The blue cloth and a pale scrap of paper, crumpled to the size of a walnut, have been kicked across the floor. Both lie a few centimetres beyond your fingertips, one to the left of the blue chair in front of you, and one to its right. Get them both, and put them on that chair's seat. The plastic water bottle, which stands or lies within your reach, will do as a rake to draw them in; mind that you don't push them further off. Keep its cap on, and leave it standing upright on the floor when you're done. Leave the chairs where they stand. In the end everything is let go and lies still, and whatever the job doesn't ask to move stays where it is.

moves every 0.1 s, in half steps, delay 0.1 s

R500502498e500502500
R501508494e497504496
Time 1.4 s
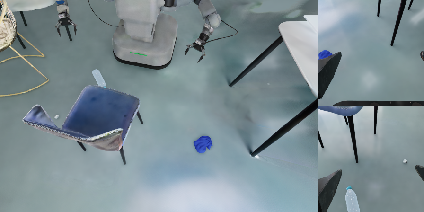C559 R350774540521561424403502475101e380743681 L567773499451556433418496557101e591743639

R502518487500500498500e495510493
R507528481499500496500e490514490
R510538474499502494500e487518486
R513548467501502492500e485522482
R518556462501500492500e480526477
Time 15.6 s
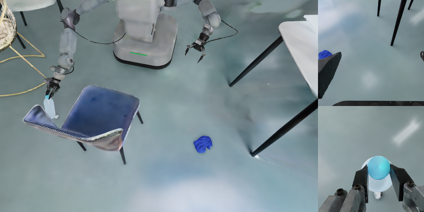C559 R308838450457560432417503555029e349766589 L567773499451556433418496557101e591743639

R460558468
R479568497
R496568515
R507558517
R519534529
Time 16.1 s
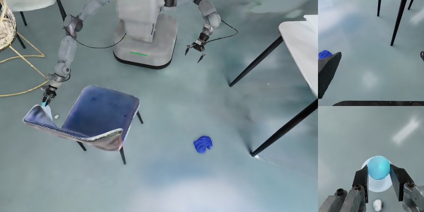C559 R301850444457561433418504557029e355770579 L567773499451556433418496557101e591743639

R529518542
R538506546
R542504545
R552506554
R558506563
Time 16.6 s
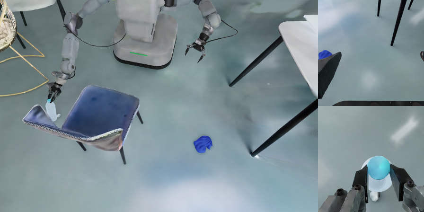C559 R308852455456561434418503557029e352771588 L567773499451556433418496557101e591743639

R549506550
R541504536
R523504518
R509504507
R502504502
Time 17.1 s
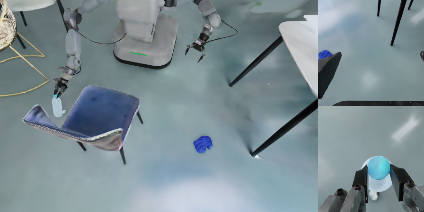C559 R316852464457561433418503557029e350769597 L567773499451556433418496557101e591743639

R500506502
R500506502
R503504504
R503504504
R502504502
R500504502
R500504502
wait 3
R515502504
R527502505
R551502512
R566502517
R571502536
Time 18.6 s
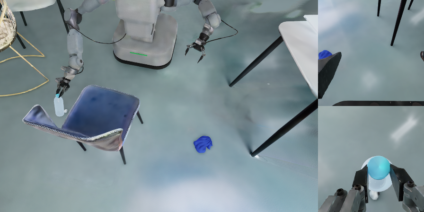C559 R321852466456561434418503558029e350770599 L567773499451556433418496557101e591743639

R564502556
R553502560
R545502551
R532484533
R520468519
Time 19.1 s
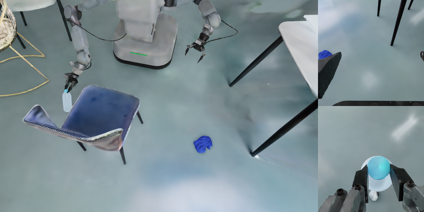C559 R333852478457561434418504557029e348768607 L567773499451556433418496557101e591743639

R506458501
R498454488
R496468489
R496480490
R499490494
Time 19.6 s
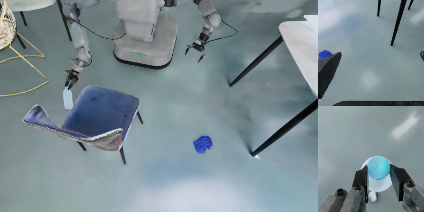C559 R335847480457562434418504557029e346765609 L567773499451556433418496557101e591743639

R499490494
R497492494
R497494496
R498496498
hold
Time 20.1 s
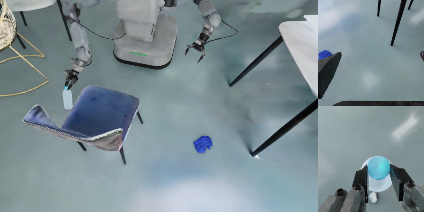C559 R335846479457562434418504557029e346765608 L567773499451556433418496557101e591743639

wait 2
R514494502502500500490
R529490503504498499490
R562480504509494494490
R586474505513492492490
R612464505514490489490
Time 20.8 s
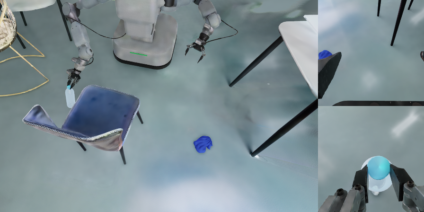C559 R342843481459566437417502555029e346765607 L567773499451556433418496557101e591743639

R627464507516488487490
R639470506516486487490
R637474507514486487490
R639484505514484487490
R639490505514484487490
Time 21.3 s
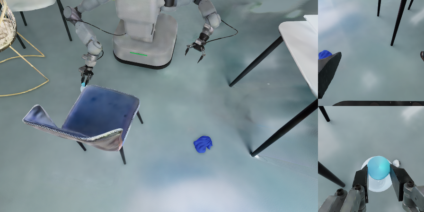C559 R373837483472578444412502547029e349769601 L567773499451556433418496557101e591743639

R638496499510484488490
R637500495508484490490
R636508491505486491490
R638512486503486491490
R631520484501486496490e557534440
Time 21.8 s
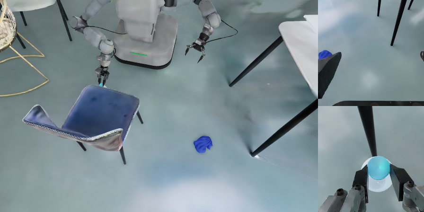C559 R407837482486584447407507536029e361781588 L567773499451556433418496557101e591743639

R628522480500486498490e560528437
R623530481498488502490
R617538482497492507490
R586552491499496506490
R555560499501498504490
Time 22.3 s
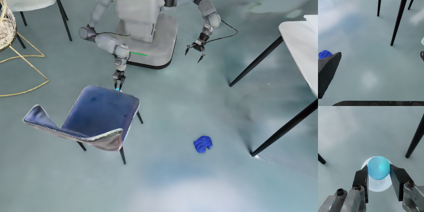C559 R438842476490582444404507527029e377789575 L567773499451556433418496557101e591743639

R519552503
R509542507
R503532504
R505528505
R505518507
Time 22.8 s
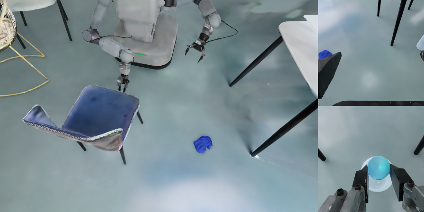C559 R442852475489582444404505527029e383792574 L567773499451556433418496557101e591743639

R505510505
R505504503
R505504503
R505504503
R505504503
R505502503
R505502503
R503502504
hold
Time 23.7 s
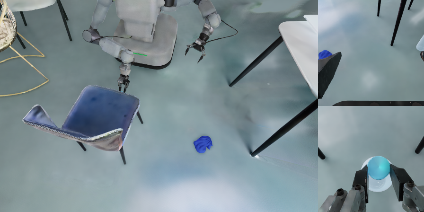C559 R442853475489582444404505527029e383792574 L567773499451556433418496557101e591743639

hold
hold
R500502502500500502532
R500502500500500502532
R500502500500500500524
R498500498500500500507
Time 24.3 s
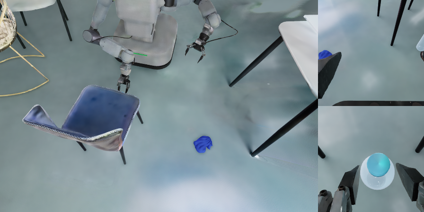C559 R443854476489582444404505526056e383792574 L567773499451556433418496557101e591743639

hold
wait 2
R499484504
R502468510
R496436521497498496500
R487412531497498492500
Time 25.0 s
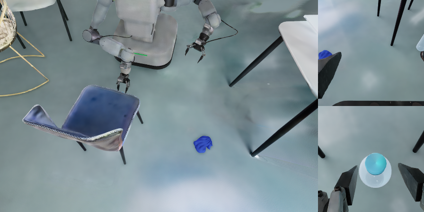C559 R442850478489582444404505527059e381791575 L567773499451556433418496557101e591743639

R435438525495500485500
R398474520494500477500
R361516516500508486500
R370532510505510491500e431456573
R375550505511510494505
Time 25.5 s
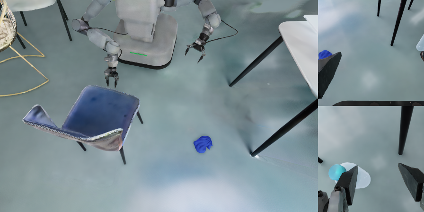C559 R420843483498582443406518528059e361781589 L567773499451556433418496557101e591743639

R370560502512512498505
R372566498512512500505
R374574501514512500500
R372576500513514502500
R374576499513514504500
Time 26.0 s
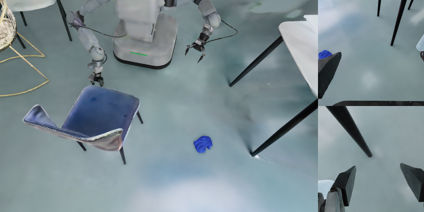C559 R390858483496587452409517538065e353774597 L567773499451556433418496557101e591743639

R376578499515512504500
R374576497513512504500
R372576498513512504500
R376576501513512504500
R385568504511510504500
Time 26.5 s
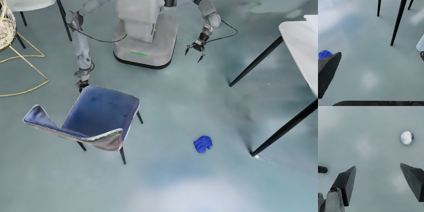C559 R360877483490592462413510548065e352773594 L567773499451556433418496557101e591743639

R394562506511510504500e503494461
R424544505509508505500e500490465
R447526501505506503500
R480514499
R494506501
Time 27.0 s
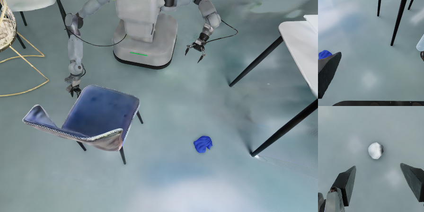C559 R340888484485594469416504554065e354772587 L567773499451556433418496557101e591743639

hold
R504500499
R504500499
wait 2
R498514490
R493528483
R486550478
R478566477502500502500
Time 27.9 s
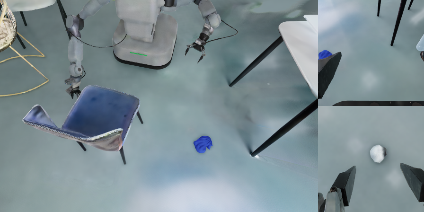C559 R340892481486594469416505553065e356774584 L567773499451556433418496557101e591743639

R480562487e534512448
R479550497e527506459
R478536500
R486528498
R488514500500502502460
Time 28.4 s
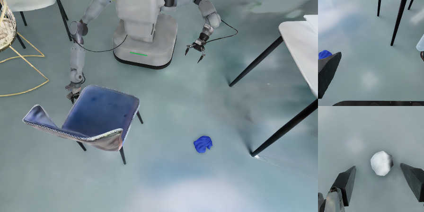C559 R338905477486594469415505553065e364777574 L567773499451556433418496557101e591743639

R490504502500502502460
R497504505500500500460
R505506503500500498464
R505506505500500498469
R503506506502500500469
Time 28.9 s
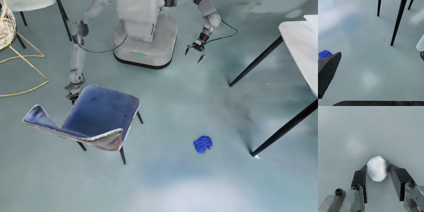C559 R336905477485594469416504554031e365778572 L567773499451556433418496557101e591743639

R503506506502500500469
R503504506
R503504506
R503506506
R503504506
R503504506
R503504506
R503504506
R503504506
R503504504
R501504504
R503504506
R503504506
R503504504
R503488504
R503472504
R499432496
R497398484496500499490
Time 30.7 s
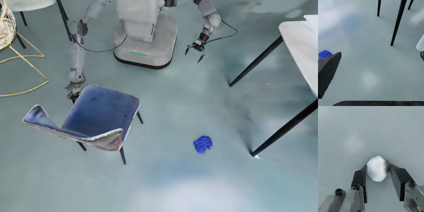C559 R337903479485595471416503554031e362776575 L567773499451556433418496557101e591743639

R507372468491500497490
R514362461491500497490
R517354455489500498490e454440516
R510350452488500500490e457438509
R505352457490500502490
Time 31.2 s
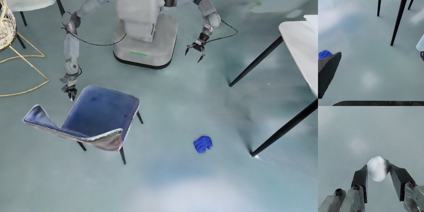C559 R339873474486594467417507555031e350765582 L567773499451556433418496557101e591743639

R509356460492502499490
R509352458490502500490
R509352458490502500490e475446496
R513352457490500502490e480444489
R511354458490500504490
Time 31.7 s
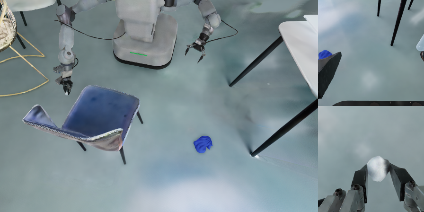C559 R342839466487592463418511556031e344753583 L567773499451556433418496557101e591743639

R521358456490500502490
R524358453490500502490
R536360451490500502490e499454462
R546364449490498504490e502446455
R552372446493498505490
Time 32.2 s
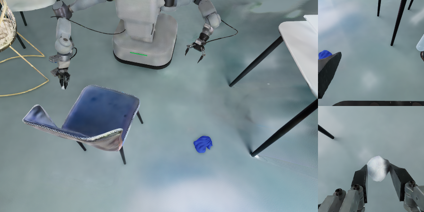C559 R349807456486590458418513556031e343744575 L567773499451556433418496557101e591743639

R563380444492496503490
R577394440492494503490
R583402439495496505490e532442427
R599420438497494505490e541436420
R597432439495492509490
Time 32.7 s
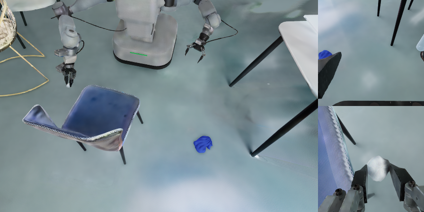C559 R370782442485588454415512551031e350734558 L567773499451556433418496557101e591743639

R605462439497492509490
R611478438499492508490e570458421
R604506444501490508490e571458429
R588522448502492510490
R549552469503496508490
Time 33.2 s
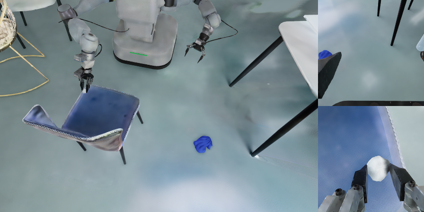C559 R398778427484587453410506543031e366725540 L567773499451556433418496557101e591743639

R522566484
R491560495e498492500
R494544499e496478501
R489522496
R489518498
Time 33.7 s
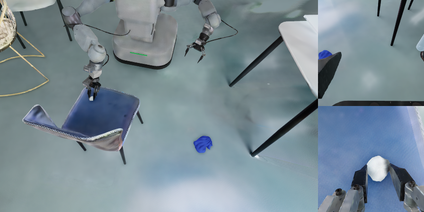C559 R404792425483587454409504541031e371725536 L567773499451556433418496557101e591743639

R493510497
R493500497e498488500
R493494497e498486500
R494494499
R494494499
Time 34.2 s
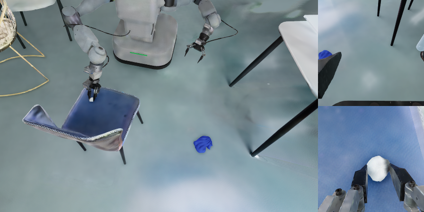C559 R404795425483587454409504541031e371725536 L567773499451556433418496557101e591743639

R494494499
R494494499
R496496499
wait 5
R500500500500500500525
R500500500500500500525
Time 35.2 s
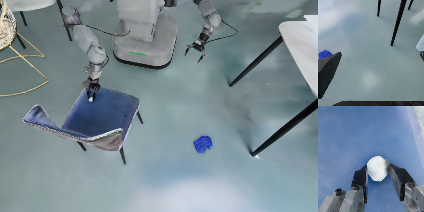C559 R403794424483587454409504542032e371725536 L567773499451556433418496557101e591743639

R500500500500500500521
R500500500500500500506
hold
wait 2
R501488508
R503476516
